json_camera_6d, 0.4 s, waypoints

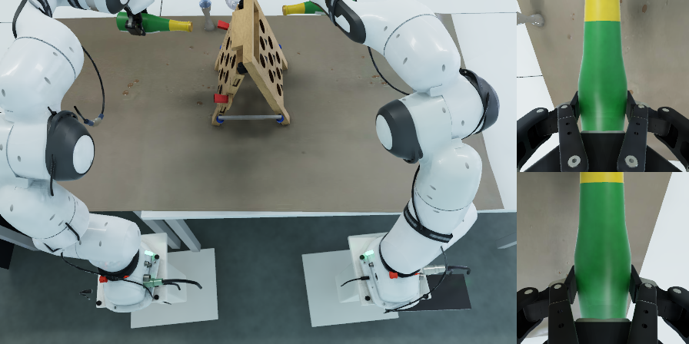R 216 -493 1148, 6 18 98, -14 -97 18, 55. L -335 -429 1128, -4 20 98, -12 97 -21, 55. Camera 1160, -2 -39 -92
{"right": {"position": [0.216, -0.493, 1.148], "rotation": [-0.988, 0.151, 0.035, -0.143, -0.972, 0.185], "gripper": 0.055}, "left": {"position": [-0.335, -0.429, 1.128], "rotation": [0.992, 0.124, 0.012, -0.119, 0.972, -0.205], "gripper": 0.055}}

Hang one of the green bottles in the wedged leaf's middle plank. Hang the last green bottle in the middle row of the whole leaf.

{"right": {"position": [0.204, -0.457, 1.120], "rotation": [-0.940, 0.293, 0.175, -0.333, -0.902, -0.275], "gripper": 0.015}, "left": {"position": [-0.297, -0.385, 1.100], "rotation": [0.925, 0.247, 0.289, -0.318, 0.919, 0.233], "gripper": 0.016}}
